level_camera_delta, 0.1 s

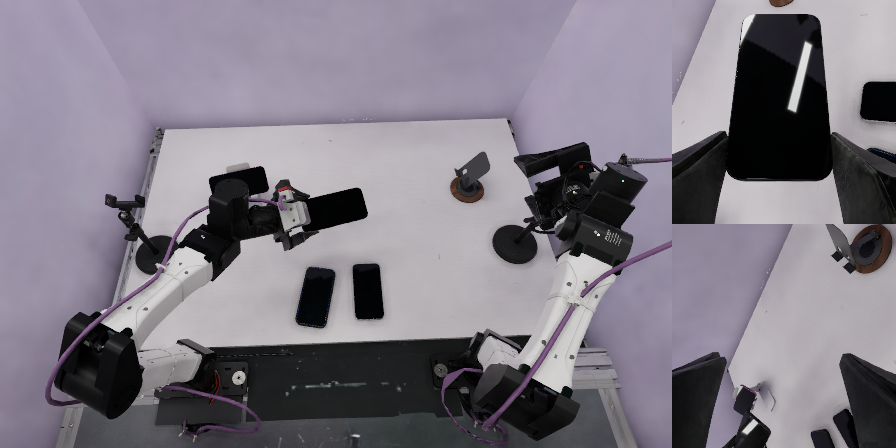R 364 630 480, 4 44 90, 43 81 -41, 86. L -61 737 471, 89 25 38, 26 41 -88, 71. Camera 963, -1 85 52, 100 1 0

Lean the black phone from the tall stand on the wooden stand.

R477486507511475479501 L500500500500500500459
